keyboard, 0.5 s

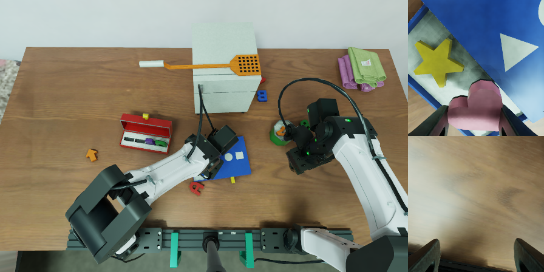R 301 660 155, 6 100 -4, 93 -4 35, 56. L 10 742 172, 1 99 15, 83 8 -56, 39. Camera 794, 1 94 34, 100 -1 0

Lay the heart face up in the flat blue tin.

L> d1 f4 w1 x6
